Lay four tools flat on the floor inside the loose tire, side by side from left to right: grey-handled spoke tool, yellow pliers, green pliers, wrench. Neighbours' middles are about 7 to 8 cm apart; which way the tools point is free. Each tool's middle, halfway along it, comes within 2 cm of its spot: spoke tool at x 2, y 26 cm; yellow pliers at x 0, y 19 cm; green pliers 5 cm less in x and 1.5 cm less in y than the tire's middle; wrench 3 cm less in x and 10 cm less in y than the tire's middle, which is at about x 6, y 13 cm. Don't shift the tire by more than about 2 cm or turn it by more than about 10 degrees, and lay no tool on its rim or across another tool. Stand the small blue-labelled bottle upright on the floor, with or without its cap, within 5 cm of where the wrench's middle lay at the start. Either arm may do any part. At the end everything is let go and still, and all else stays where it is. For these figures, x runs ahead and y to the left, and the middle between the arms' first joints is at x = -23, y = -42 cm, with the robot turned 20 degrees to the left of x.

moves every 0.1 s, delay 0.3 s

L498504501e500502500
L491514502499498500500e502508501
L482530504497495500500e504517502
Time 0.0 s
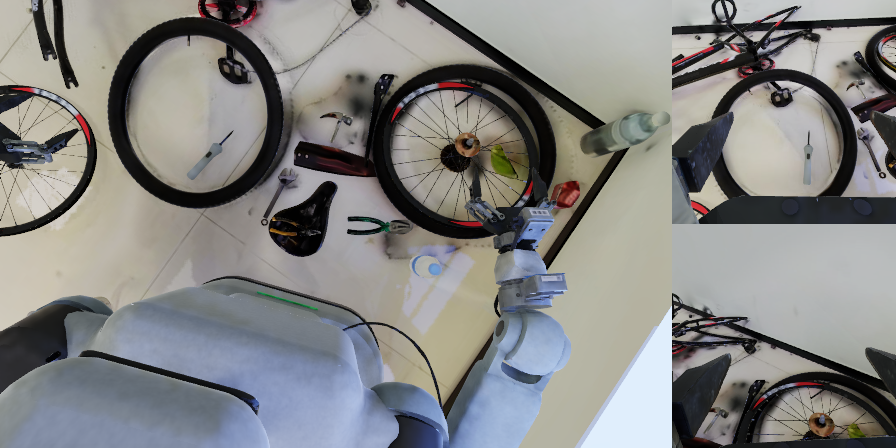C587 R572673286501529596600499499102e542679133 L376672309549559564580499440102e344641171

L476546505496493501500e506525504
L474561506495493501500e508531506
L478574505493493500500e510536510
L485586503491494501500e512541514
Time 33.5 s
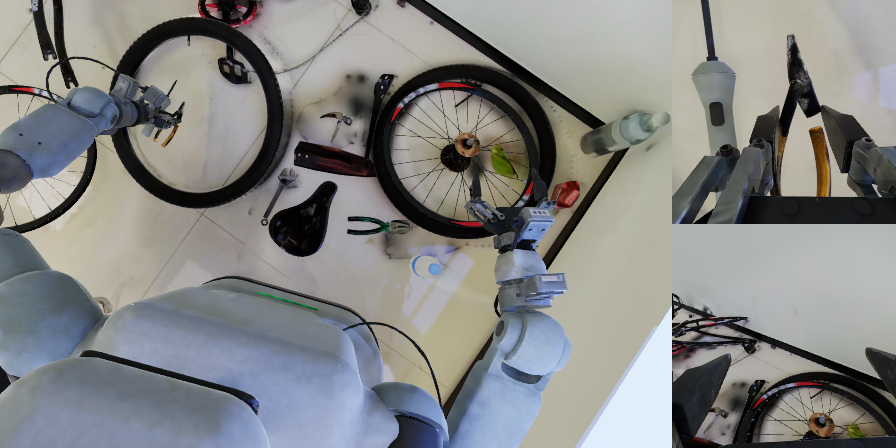C587 R572673286501529596600499499102e542679133 L378793344524594523583492446034e350656265

L494511500
L495508499
L497507499
L499506498500500501517
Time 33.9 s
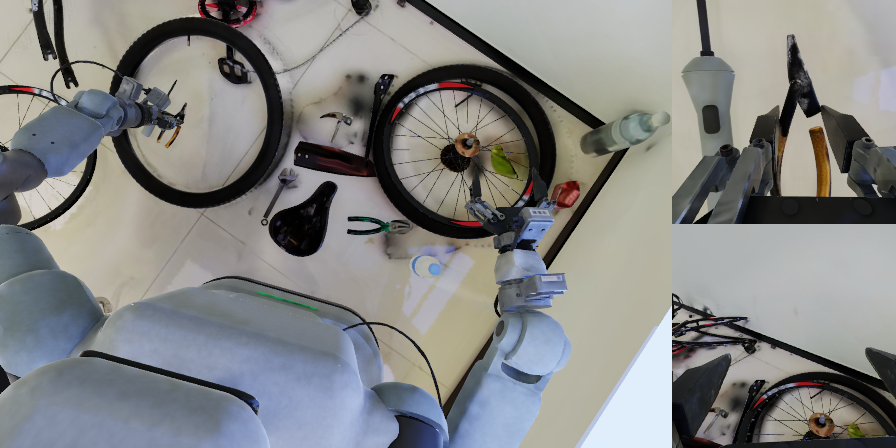C587 R572673286501529596600499499102e542679133 L378798345524594523584491447033e354660266

L498503498500500501517
L498501498500500500516
L499501498499500500506
L498501497
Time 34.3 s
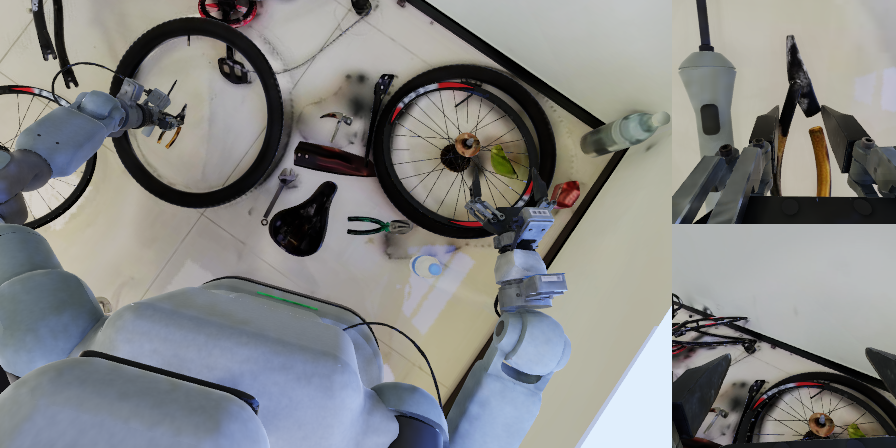C587 R572673286501529596600499499102e542679133 L377800345524594524585492447044e355661267

L497501499
hold
hold
L501494499
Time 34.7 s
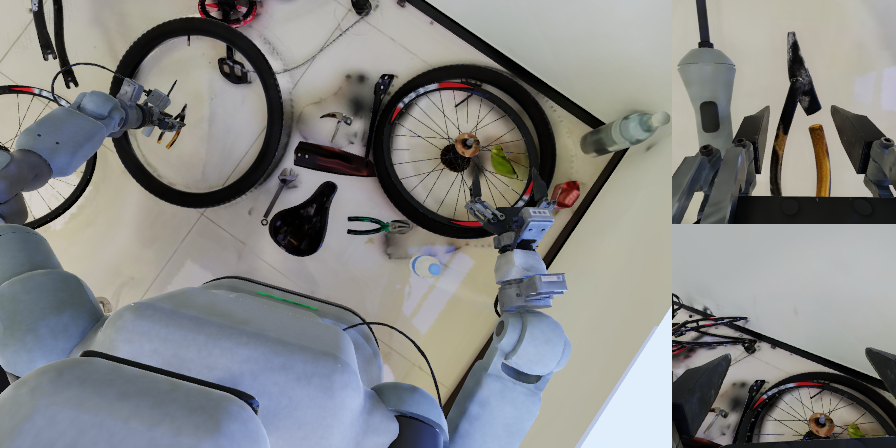C587 R572673286501529596600499499102e542679133 L377800345524594523585492447049e355661267

L501488500
L501484502
L503484502
L504484501
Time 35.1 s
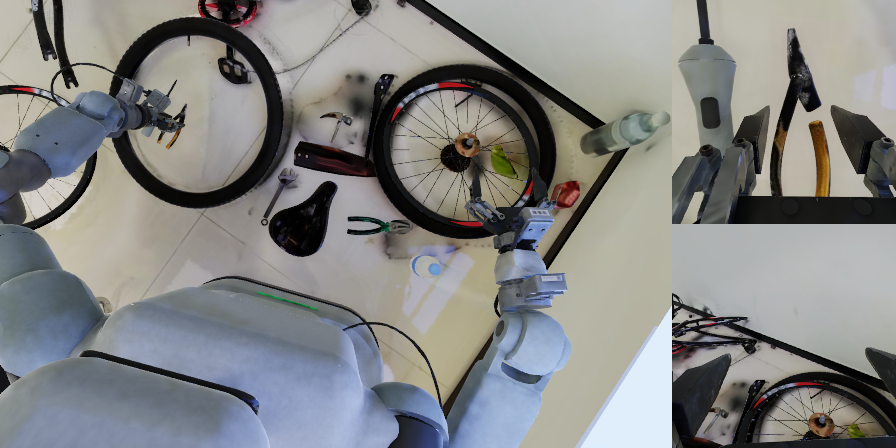C587 R572673286501529596600499499102e542679133 L376798344523595522585492447049e353659266

L505483501
L505483501501501499500
L505484501
L506485500501502500500
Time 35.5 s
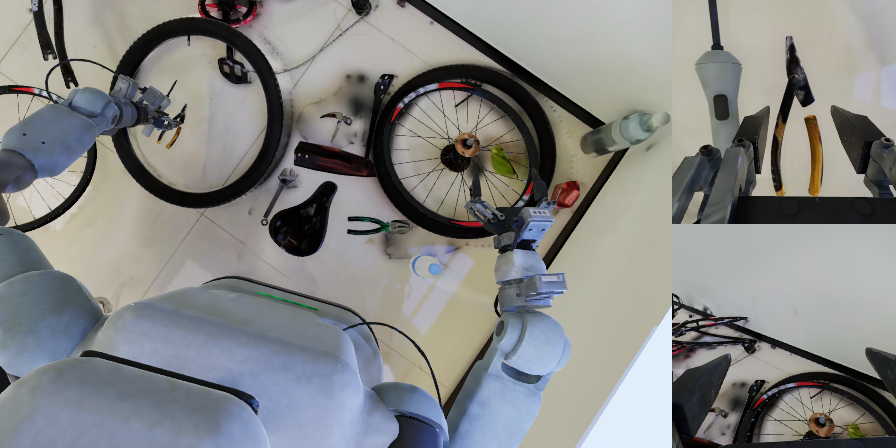C587 R572673286501529596600499499102e542679133 L376793344523595522585492447049e350655265

L508485500
L510484499501502499500
L509485498
L508486499501502499500
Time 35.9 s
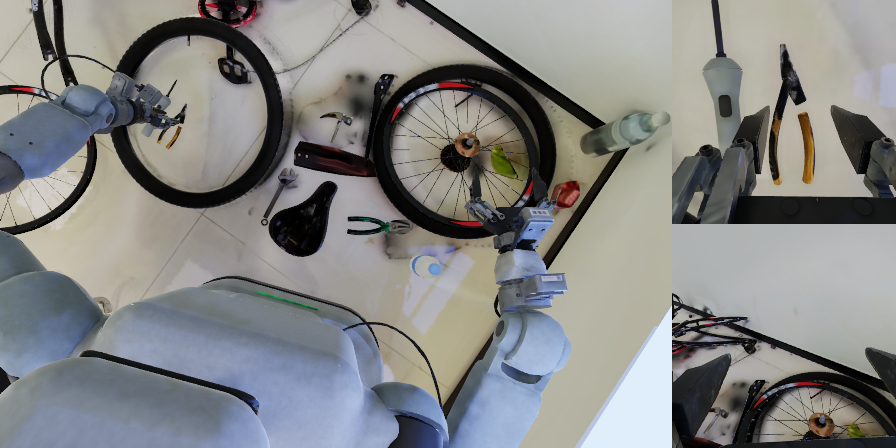C587 R572673286501529596600499499102e542679133 L378787343523595523583492445049e347651263

L511486498501503499500e496488501
L511487498501503499500e496488501
L510488496501503500500
L511489495501503500500
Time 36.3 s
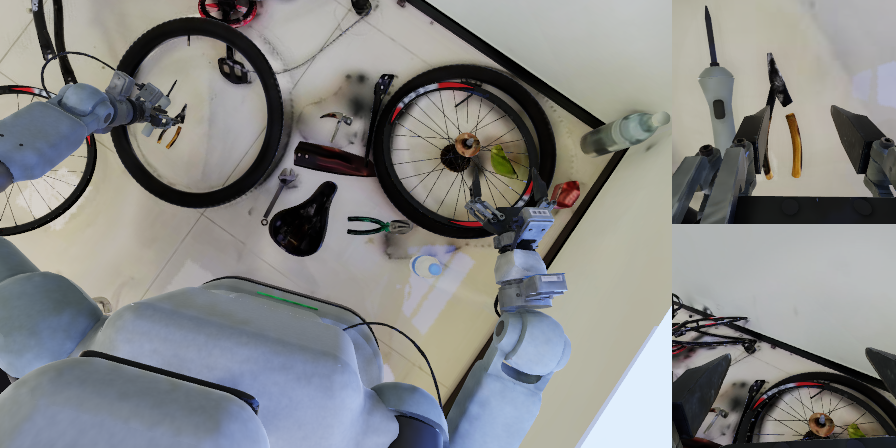C587 R572673286501529596600499499102e542679133 L381782342525594523582492443049e344648262

L511489495500503500500
L511489495500503499500
L511488496501503499500
L510488496501503500500
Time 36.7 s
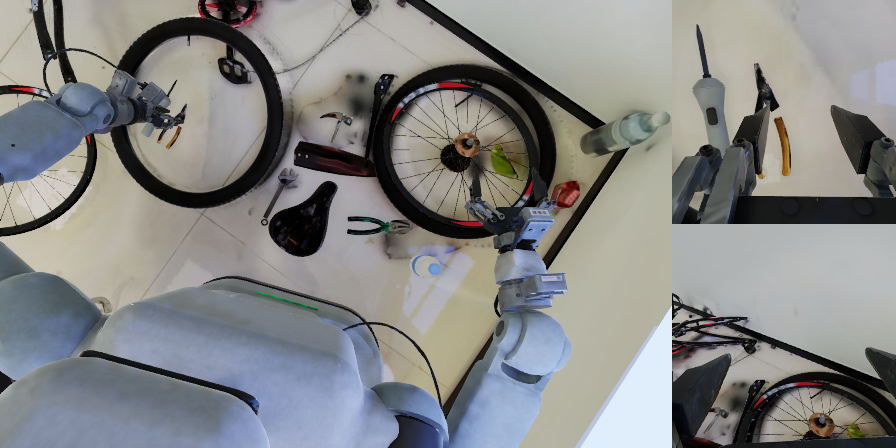C587 R572673286501529596600499499102e542679133 L385777340526594523579492439049e342644261

L512488496501503500500
L512489496501503499500
L511489496501503499500
L510488497501503499500
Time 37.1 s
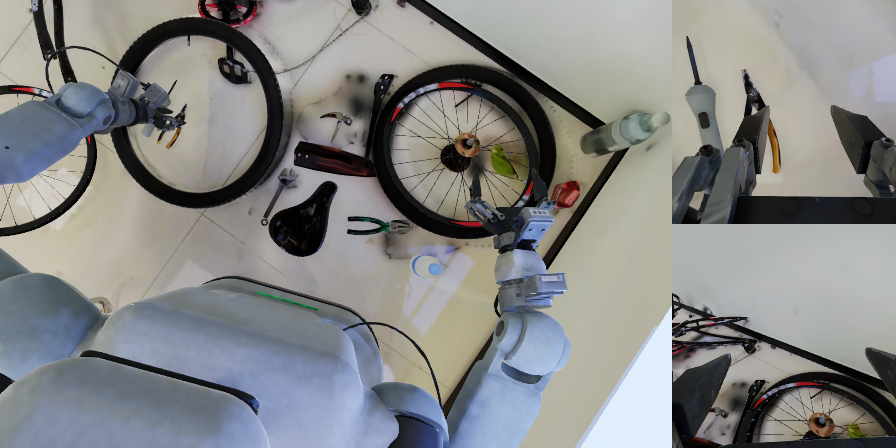C587 R572673286501529596600499499102e542679133 L389773338528593522577493436049e341641260

L511488497501503500500
L511488496501503500500
L512487497501503499500
L511487497501503499500
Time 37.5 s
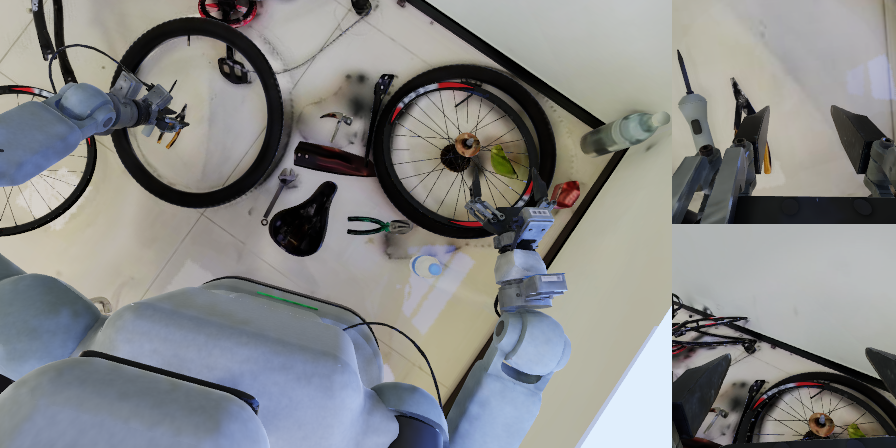C587 R572673286501529596600499499102e542679133 L392770336529593522574493433049e339639259

L511487497501503499500
L512488497501503499500
L511487497501503499500
L511488497501503499500e498491501
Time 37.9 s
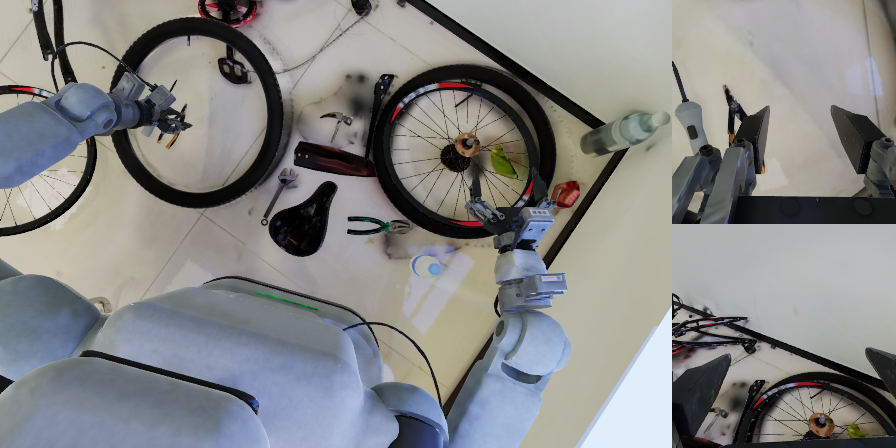C587 R572673286501529596600499499102e542679133 L396765334530593522571493430049e338637258

L507492499e499493502
L503497500
hold
hold
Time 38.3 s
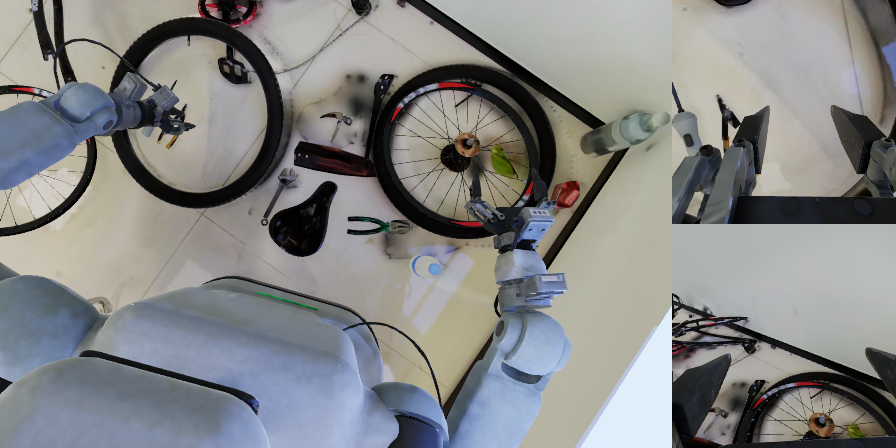C587 R572673286501529596600499499102e542679133 L400761333532592522569493428049e338635257

hold
L509502498500502500500e502503503
L536511491500505499500e509511513
L574521480499511498500e520523526
L610526464499517496500e532532536
L630524451500521495500e543537542
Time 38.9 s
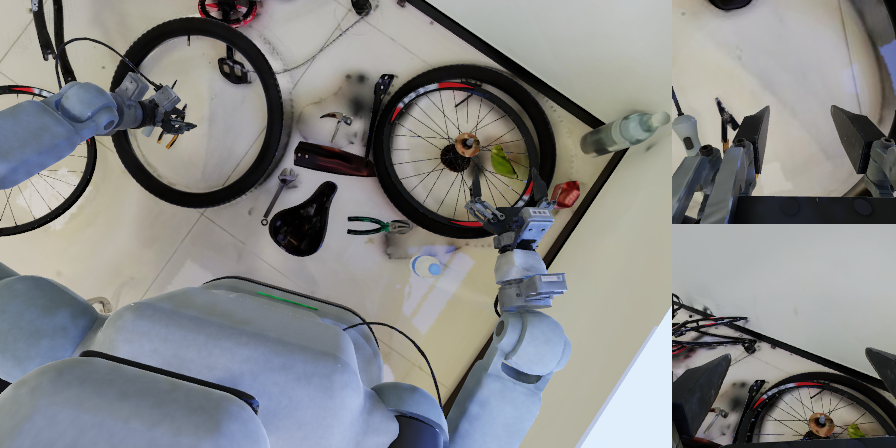C587 R572673286501529596600499499102e542679133 L404763333532592522567494426049e341637261

L640518435501523495500e554538544
L641508423502525494500e563536543
L635498411503526493500e569531539
L618490408504525494500e571526532
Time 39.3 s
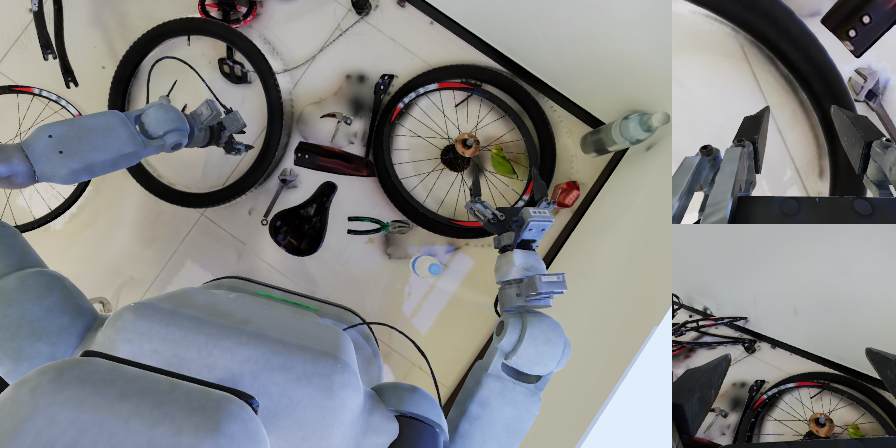C587 R572673286501529596600499499102e542679133 L452773316541590513545492411049e356649275

L598484410505524494500e568520525
L576482421505520494500e559513518
L552485438504515495500e546508511
L529490461502509497500e528504506
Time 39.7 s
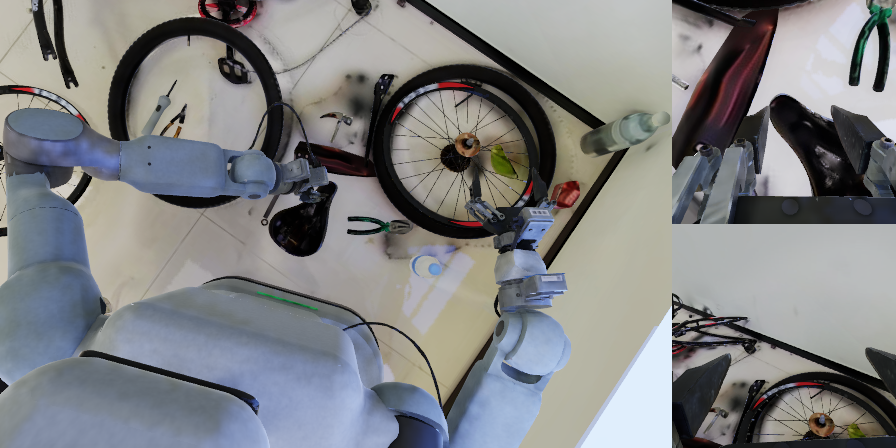C587 R572673286501529596600499499102e542679133 L502770281552586502511495401049e381660288

L511496485501504499500e511501502
L502499498
hold
hold
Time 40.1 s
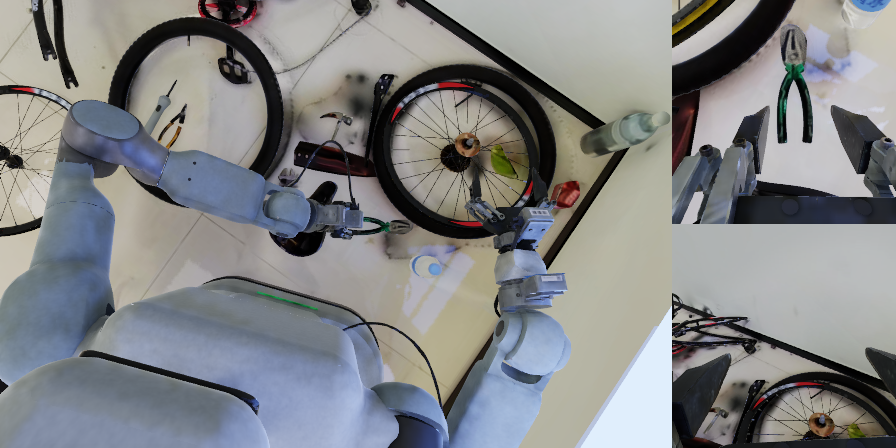C587 R572673286501529596600499499102e542679133 L516765263555583497497499400049e396663292

hold
L504505500500500500495
L507510500500500500495
L509513499500500500495
L508514499e517501503
L507513499e517499504
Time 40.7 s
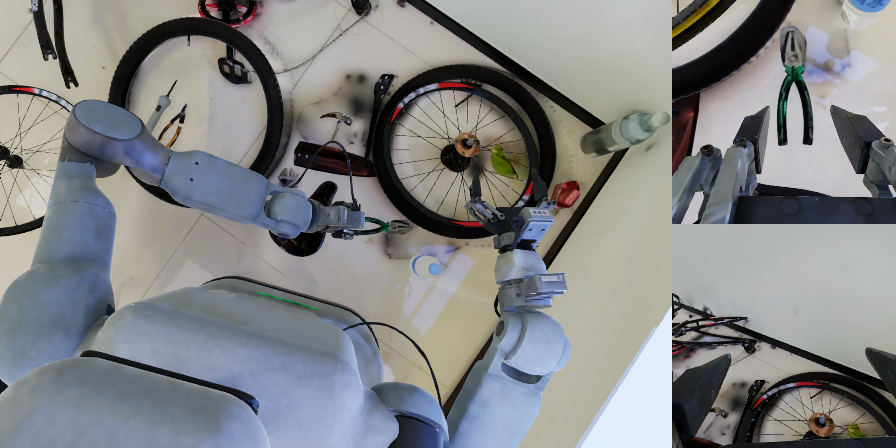C587 R572673286501529596600499499102e542679133 L518767264556583498497500400046e399664292

L506513502
L507514503
L508515501
L507515499
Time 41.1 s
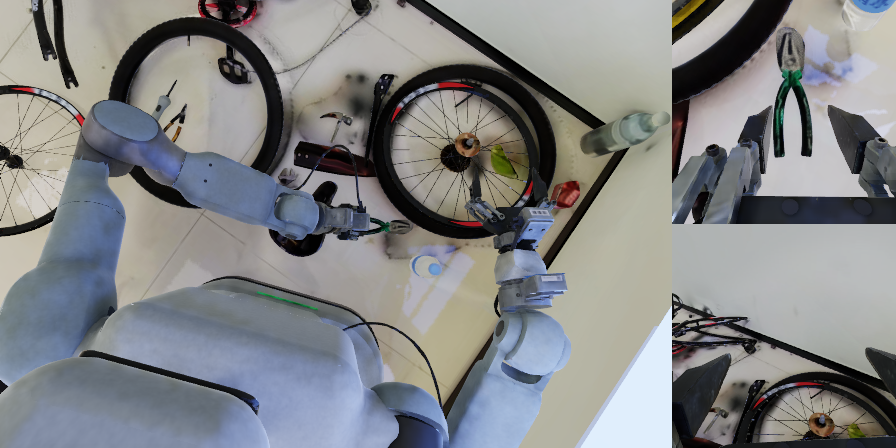C587 R572673286501529596600499499102e542679133 L521771263556583498496499400044e403665292

L506513500
L506513499499499500500
L507513499
L507512499
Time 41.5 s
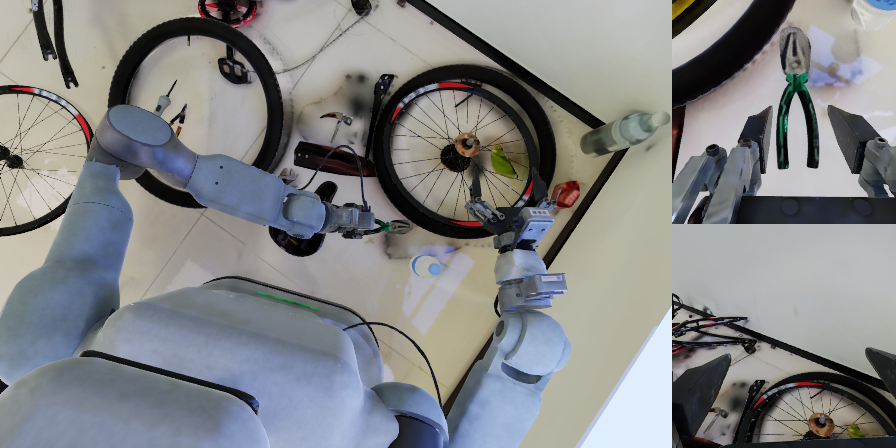C587 R572673286501529596600499499102e542679133 L524777264556583498497499400044e408668291

L506511500
L505510500
L504510499
L504507499
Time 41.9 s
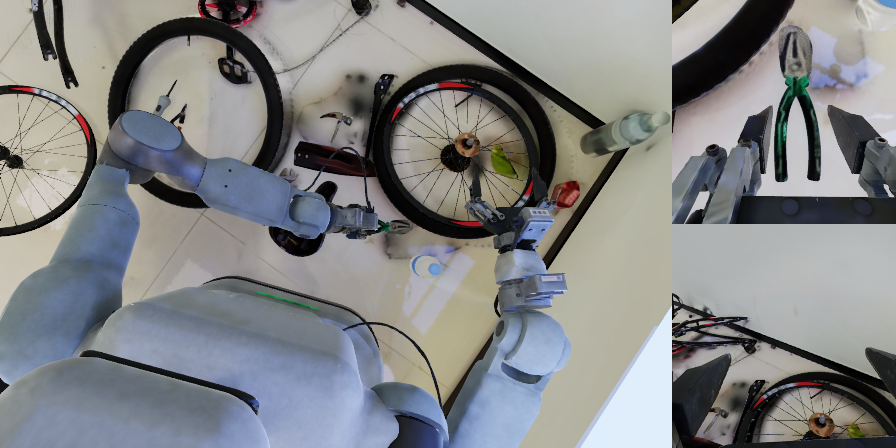C587 R572673286501529596600499499102e542679133 L527780264556583498497499400044e411670290

L503507499
L503507499
L503507498
L503506498
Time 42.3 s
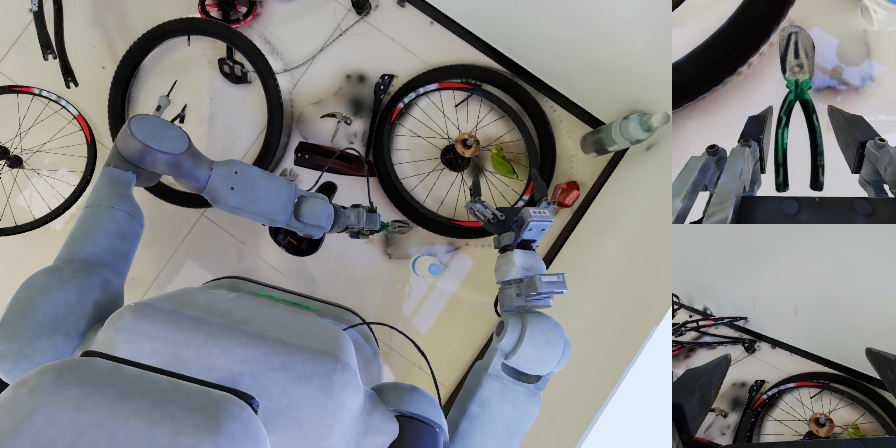C587 R572673286501529596600499499102e542679133 L528783264556583498497499400044e413671289

L503506499
L502506499e500508494
L502506499e499509493
L503505499
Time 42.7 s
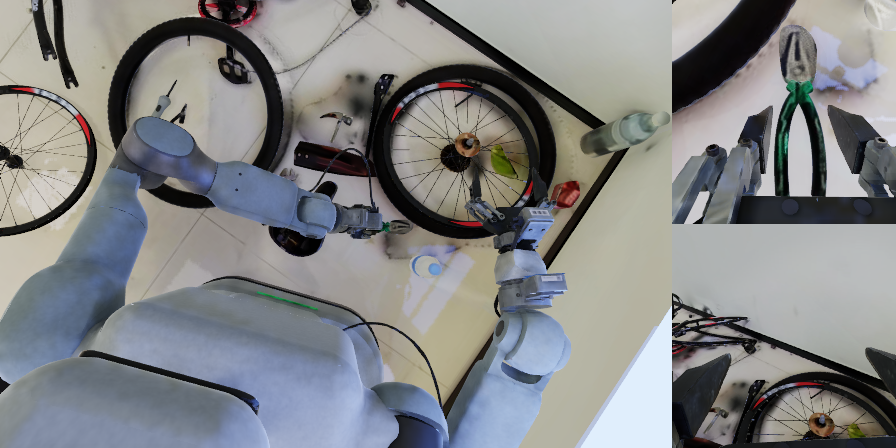C587 R572673286501529596600499499102e542679133 L530785264556583498497499400044e414673288

L503505501
L504504499
L504504499
L504504499
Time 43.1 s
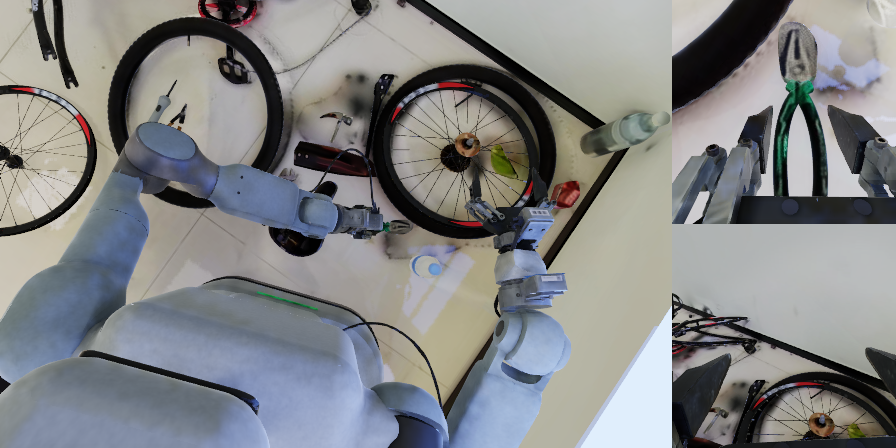C587 R572673286501529596600499499102e542679133 L530787264555583498497499400044e415675286

L503505500
L503504499e500508494
L502503499e498507494
hold
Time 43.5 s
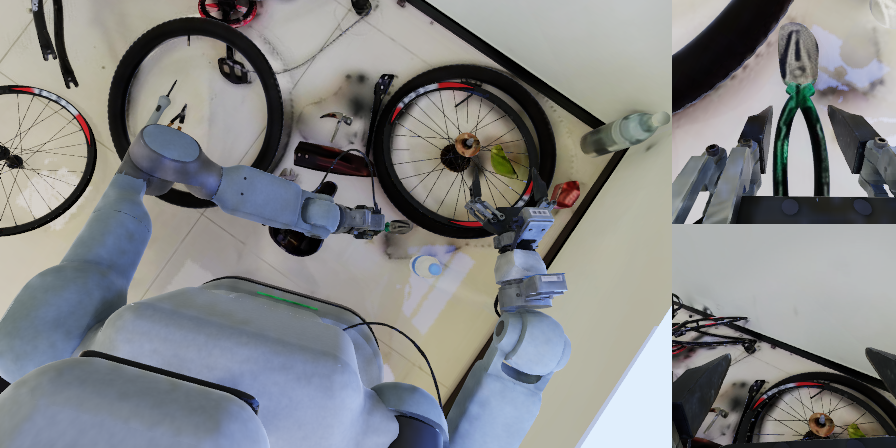C587 R572673286501529596600499499102e542679133 L531788264556583498497499400044e416676285

hold
hold
hold
L503505500
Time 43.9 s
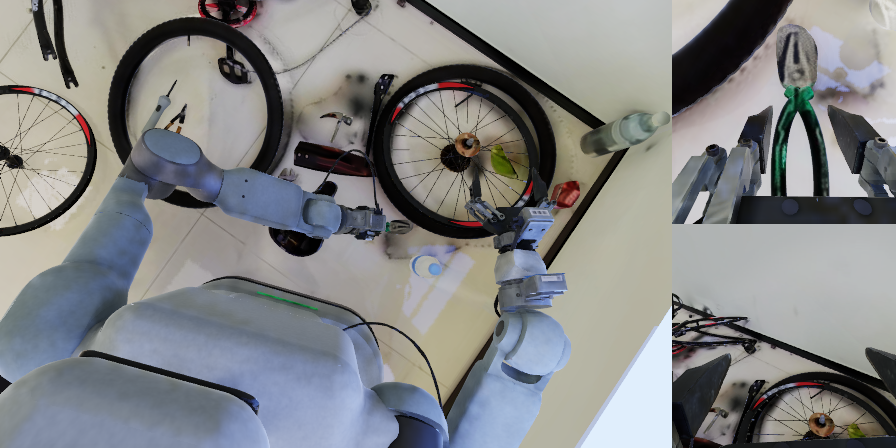C587 R572673286501529596600499499102e542679133 L532789263556583497497499400044e416677284

L507510499
L510512498
L510512498
L509512500
L508513499e507511488
L506514499e506513487
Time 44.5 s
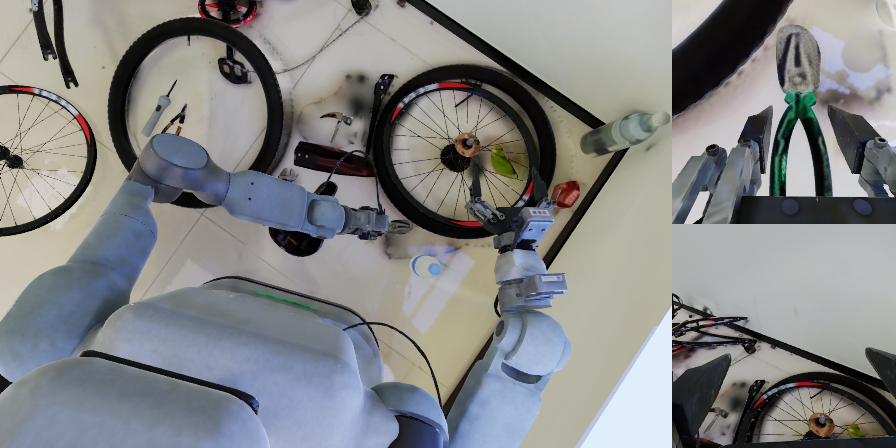C587 R572673286501529596600499499102e542679133 L535793263556583497497499400044e419680282

L506514499
L507510500
L505507500
L503506500
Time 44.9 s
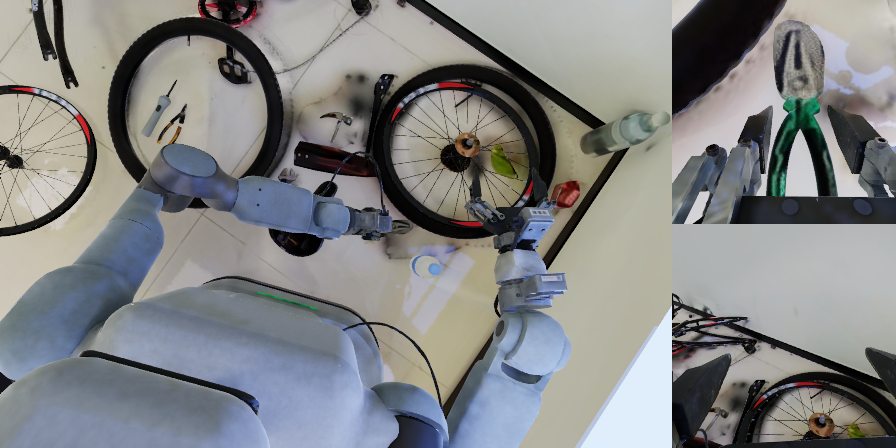C587 R572673286501529596600499499102e542679133 L538798263556583497497499400044e422683278

L502504499500499500460e500506493
L501502499500500500460e498505494
L501500498500500500466
L500500501500500500469
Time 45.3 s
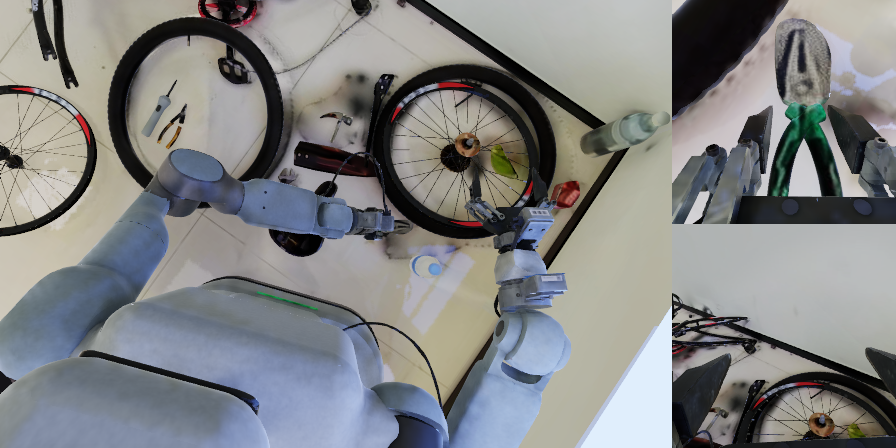C587 R572673286501529596600499499102e542679133 L539800263556583498498499400034e424684276

L500500501500499500469
L500500500500499500469
L498496498
L496492495
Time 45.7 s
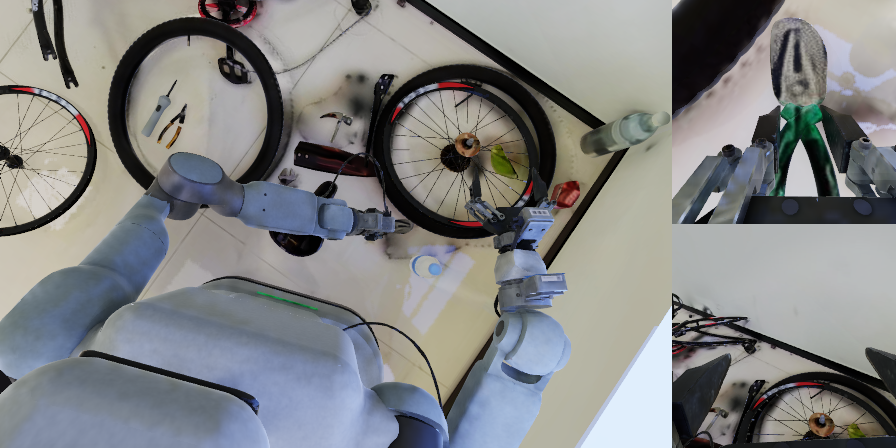C587 R572673286501529596600499499102e542679133 L540800263556583498498499400032e423685275

L496487494
L498483494
L499481496
L498482496500499499490
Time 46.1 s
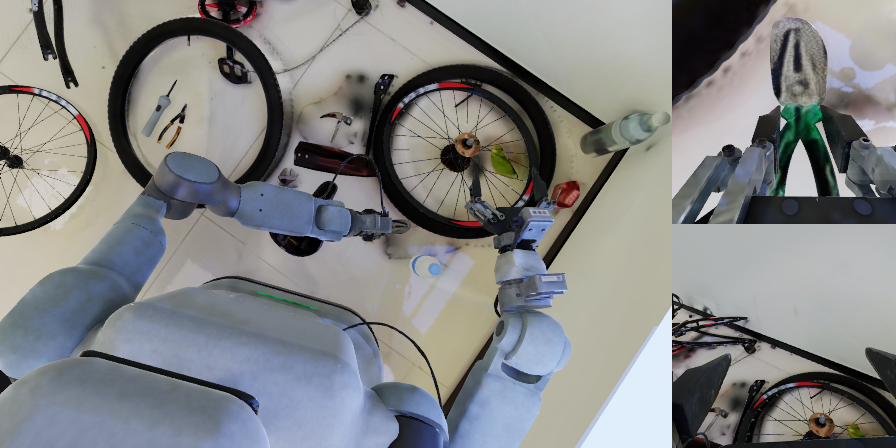C587 R572673286501529596600499499102e542679133 L537799262554584498498499400032e421685276

L499483495e488500500
L498483497500498499490
L497484499499497498490
L495484500499497498490
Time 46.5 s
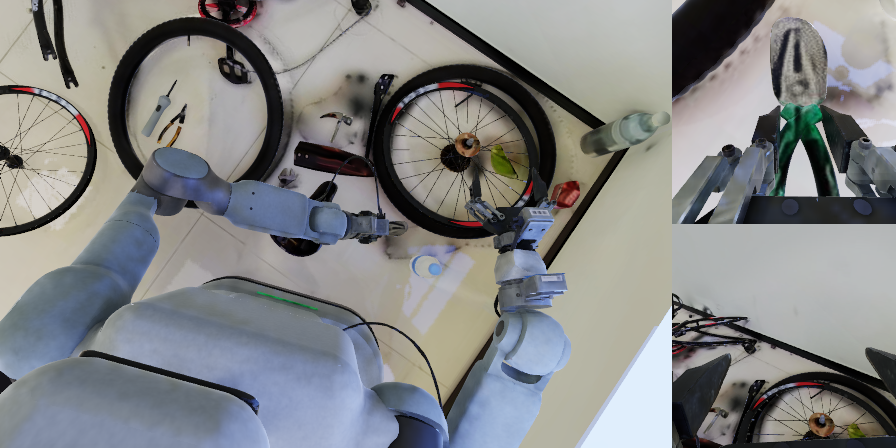C587 R572673286501529596600499499102e542679133 L534794261554584499499499400032e416684277

L495484501
L496485500500498499490
L500489500
L504492500e502496505
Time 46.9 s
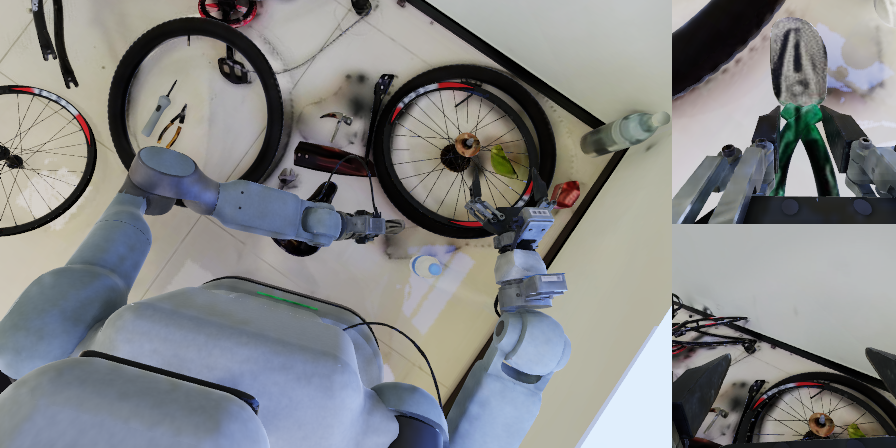C587 R572673286501529596600499499102e542679133 L530789261555584501503499400032e411684278

L504496499e504496504
L504496500
L504496499
L504496499
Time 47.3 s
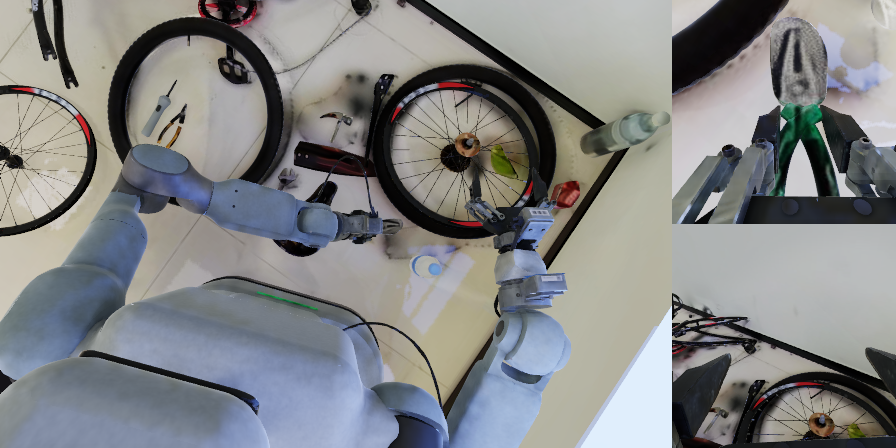C587 R572673286501529596600499499102e542679133 L530788262555584502505499400032e409683278

L504497499
L502498500
hold
hold
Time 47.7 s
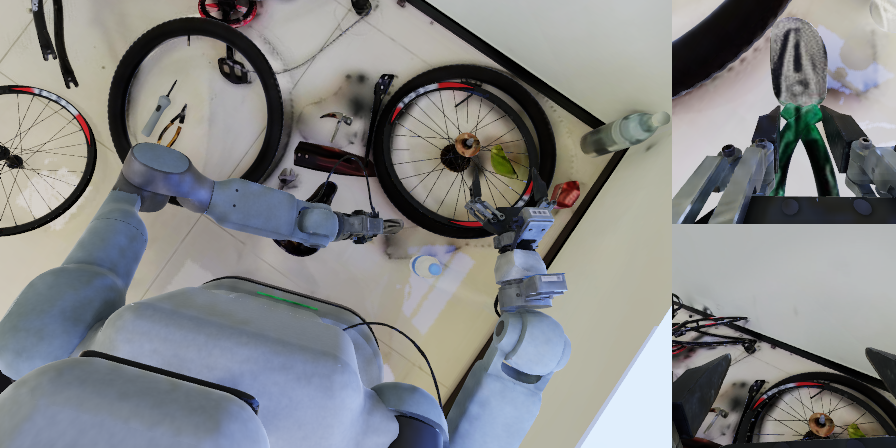C587 R572673286501529596600499499102e542679133 L530787261555583502505499400032e410682279

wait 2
L497501501499499500490e496501499
L491500505497496499490e486503495
L482500511493491499490e472506489
L470500517491487498490e459508483
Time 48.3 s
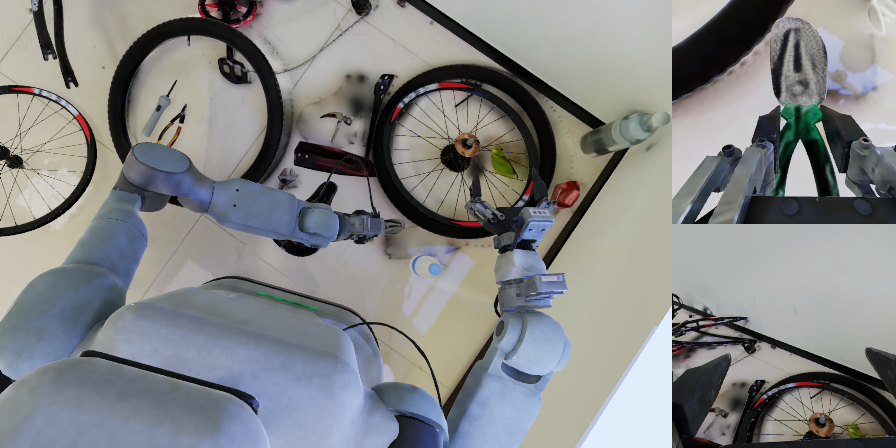C587 R572673286501529596600499499102e542679133 L530786262555583502505499400032e407683278

L459499526490484497490e447506478
L446499535490482497490e439502472
L433496544491480498490e434496467
L420493551494480499490e431489464
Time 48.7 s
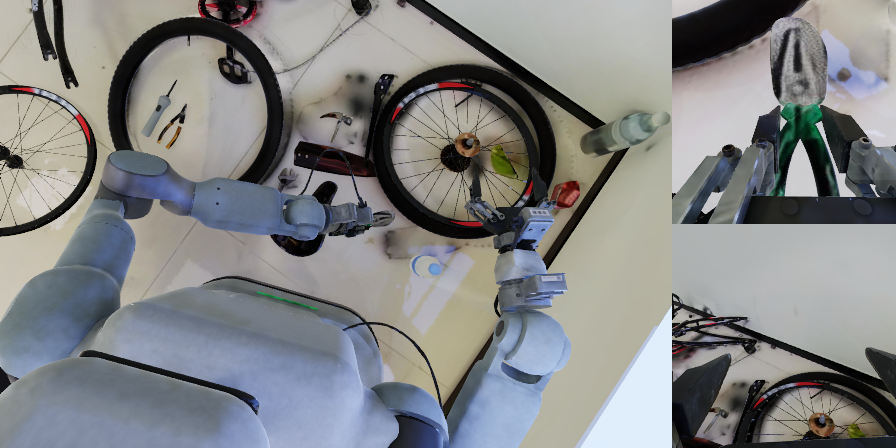C587 R572673286501529596600499499102e542679133 L519786269557582502521488403032e393684272

L408488555497481499490e431480462
L400483557500482500490e433470462
L396476557503484502490e439463464
L399468552505488504490e447457468
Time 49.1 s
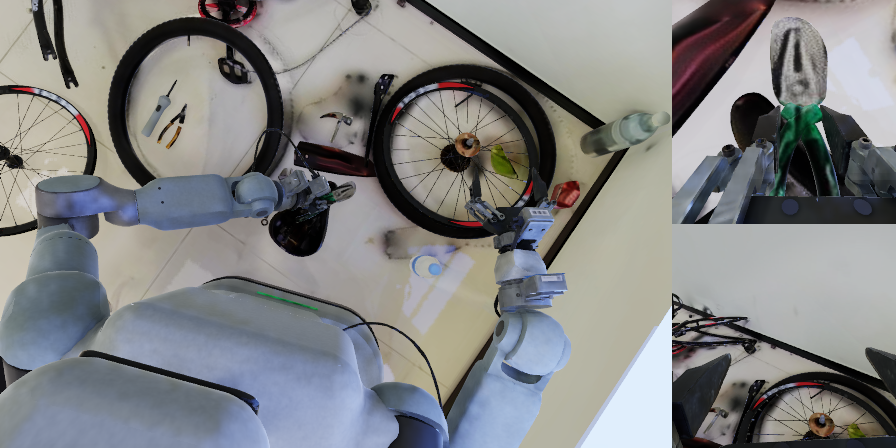C587 R572673286501529596600499499102e542679133 L487784289557581511546479414032e367679260

L407461546507492504490e454453473
L418458540507495505490e463452479
L433458533507497505490e472456484
L450462526506499504490e480462489
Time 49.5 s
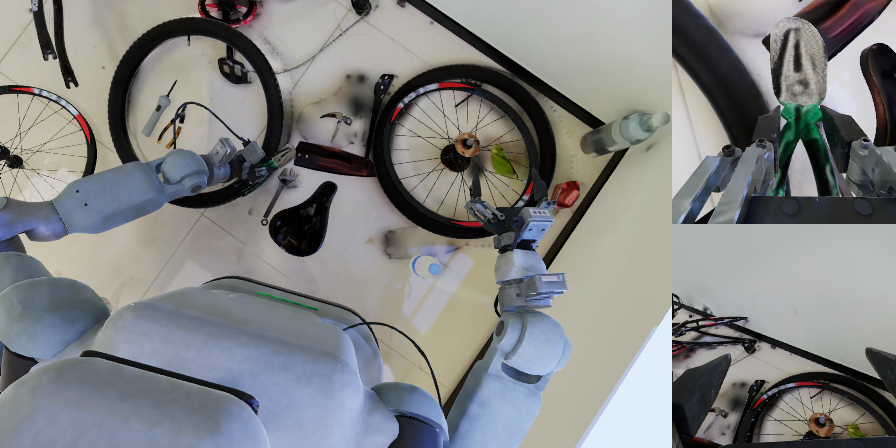C587 R572673286501529596600499499102e542679133 L445773311550583526561487422032e345663247

L466471517504501503490e487471493
L481482509503501503490e493483496
L493493503e497493498
hold
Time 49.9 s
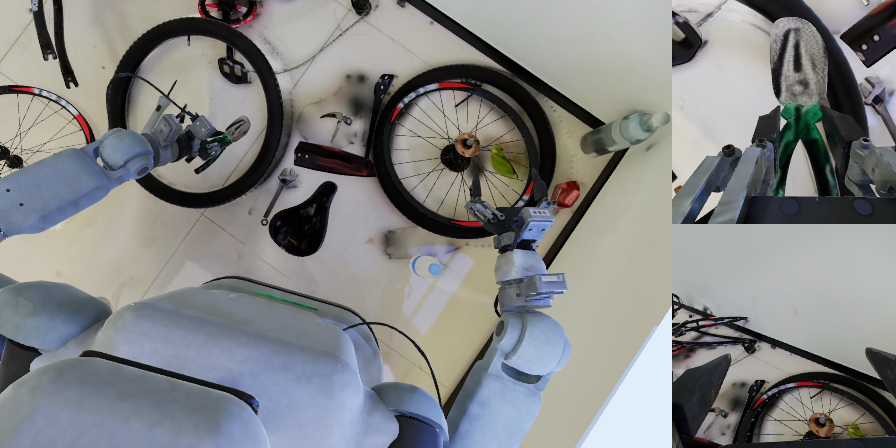C587 R572673286501529596600499499102e542679133 L423758322544583534563498423032e336649242

hold
hold
hold
hold
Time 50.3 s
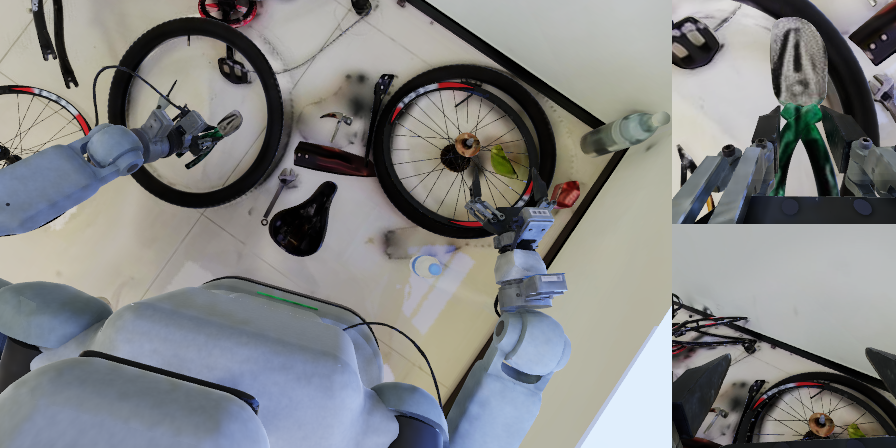C587 R572673286501529596600499499102e542679133 L422756323543583535563500422032e334646241

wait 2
L495504503500499500490
L491508505500497500490
L489512505499497500490
L491512505499497499490
L491511505500497500490
L490511505500496500490
L491512504500497500490
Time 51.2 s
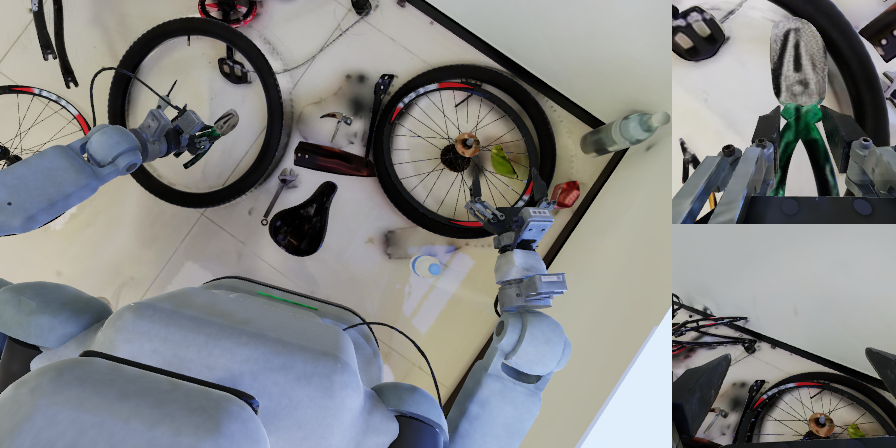C587 R572673286501529596600499499102e542679133 L418760325542583536566499425032e335647241

L490512505500497500490
L490512505499497500490
L490511505499496500490
L491511505500496500490
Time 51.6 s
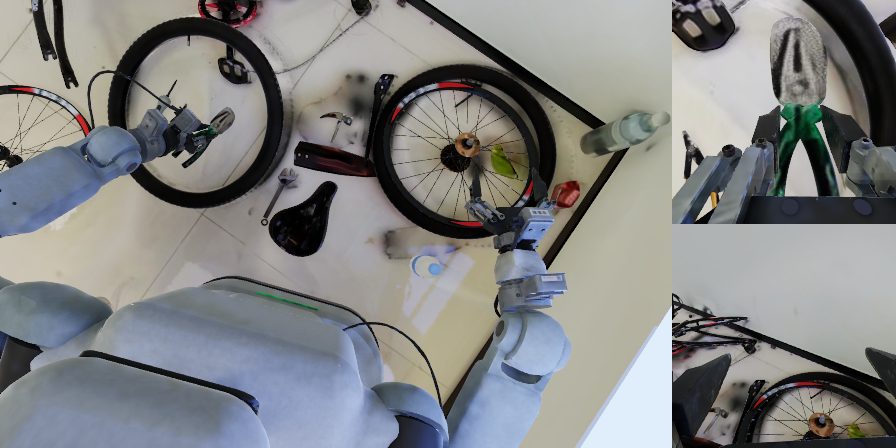C587 R572673286501529596600499499102e542679133 L415764327541583538569500428032e335649241

L491511506500497500490
L490512505500497500490
L490512506500497500490
L491511505500497500490
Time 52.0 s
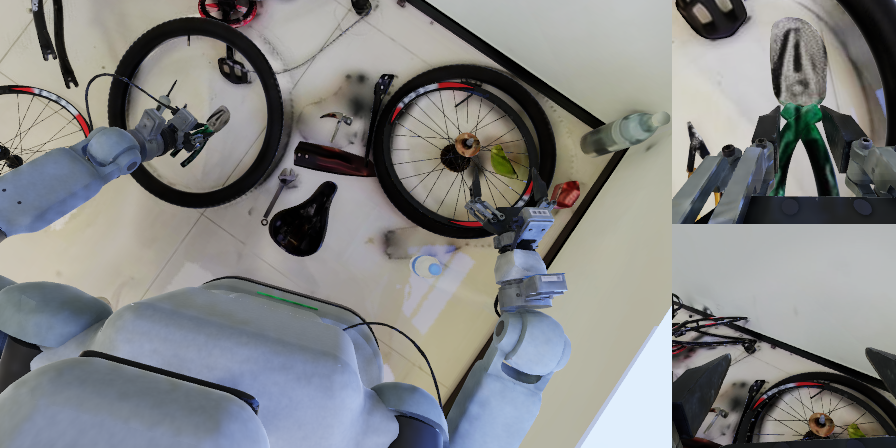C587 R572673286501529596600499499102e542679133 L411768329539583539572499431032e336652241

L491512505500497500490
L491511505500497500490
L491512505499497500490
L491512506500497499490
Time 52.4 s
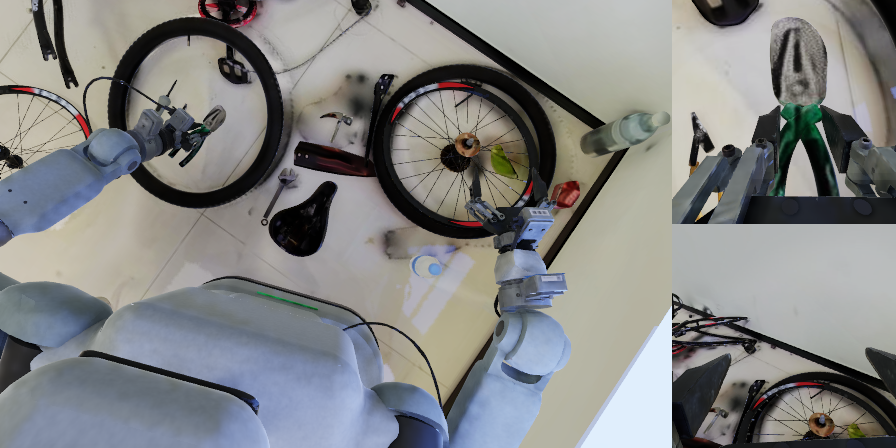C587 R572673286501529596600499499102e542679133 L407772331537583541575499434032e338655240

L492511506500497499490
L491512505500497500490
L492512505500497500490
L492512506
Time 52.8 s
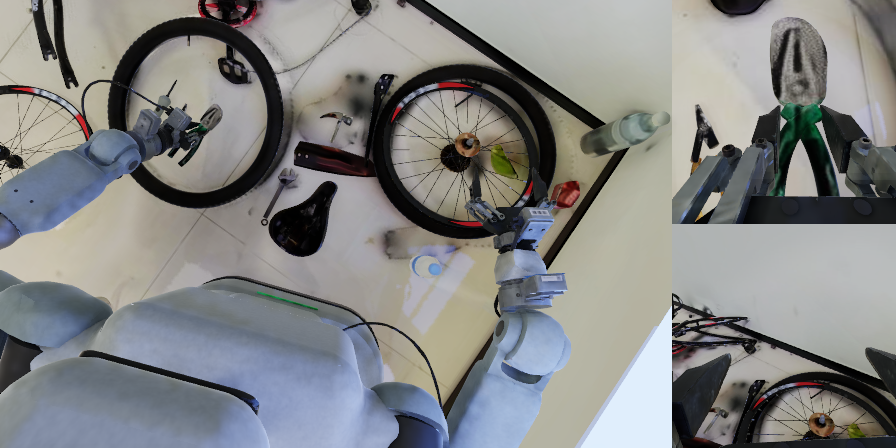C587 R572673286501529596600499499102e542679133 L404777333536583543578499437032e339658240

L492512506500497500490
L492511506500497500490
L493511505500497500490
L493512506
